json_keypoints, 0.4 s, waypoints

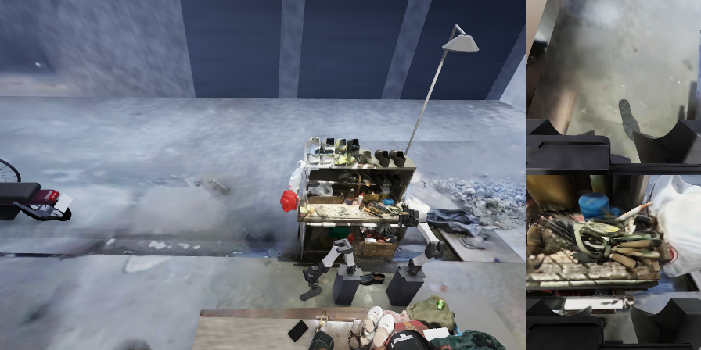R 328 -248 293, 73 0 -69, 0 -100 0, 73. L -70 560 -6, -10 44 -89, 98 20 -1, 73. Camera -1209 934 1946, 81 2 -59, 3 -100 0
{"right": {"points": [240.8, -247.9, 375.0, 328.3, -201.9, 292.7, 327.9, -294.4, 292.6]}, "left": {"points": [-58.7, 506.8, 100.8, -24.5, 569.1, -6.5, -115.8, 550.5, -6.0]}}

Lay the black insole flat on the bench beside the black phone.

{"right": {"points": [241.0, -247.9, 375.0, 328.3, -201.9, 292.5, 327.9, -294.4, 292.4]}, "left": {"points": [-11.5, 506.5, 59.2, 32.6, 555.1, -51.7, -61.2, 549.5, -51.7]}}
